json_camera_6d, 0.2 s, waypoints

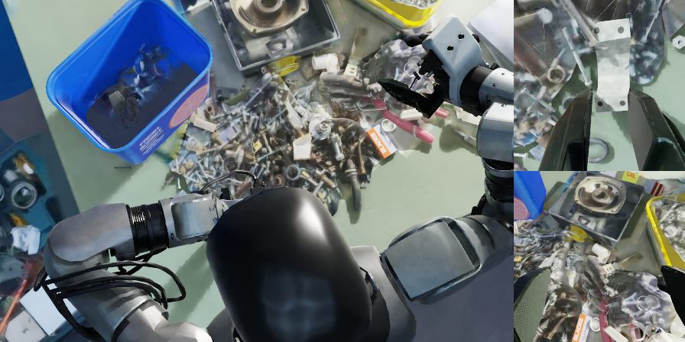R 201 -148 860, -61 -40 68, 68 -70 20, 82. L -42 89 997, 17 18 97, 15 97 -21, 24. Camera 1016, 0 -20 -98
{"right": {"position": [0.201, -0.148, 0.860], "rotation": [-0.399, -0.589, -0.703, 0.683, -0.702, 0.200], "gripper": 0.082}, "left": {"position": [-0.042, 0.089, 0.997], "rotation": [0.973, -0.184, -0.139, 0.153, 0.966, -0.207], "gripper": 0.024}}

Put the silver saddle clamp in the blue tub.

{"right": {"position": [0.201, -0.148, 0.860], "rotation": [-0.400, -0.588, -0.703, 0.683, -0.702, 0.200], "gripper": 0.082}, "left": {"position": [-0.042, 0.089, 0.997], "rotation": [0.973, -0.186, -0.135, 0.155, 0.966, -0.207], "gripper": 0.000}}
